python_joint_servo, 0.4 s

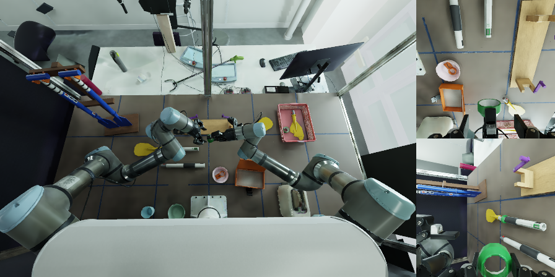R joints 45 -55 90 -16 131 104, 470 -20 321, 2 87 -49, -1 -49 -87, 50. L joints -49 -138 -106 -95 -136 -163, 470 15 373, -1 -50 -87, 100 -2 0, 72. Camera 152 -4 1276, 32 0 -95, -2 -100 -1
right.servo_j([0.781, -0.958, 1.578, -0.282, 2.290, 1.810])
right.gripper.move(0.050)
left.servo_j([-0.847, -2.409, -1.852, -1.665, -2.373, -2.838])
left.gripper.move(0.072)

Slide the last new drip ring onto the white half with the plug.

right.servo_j([0.781, -0.958, 1.579, -0.282, 2.290, 1.810])
right.gripper.move(0.010)
left.servo_j([-0.772, -2.417, -1.758, -1.775, -2.306, -2.873])
left.gripper.move(0.071)
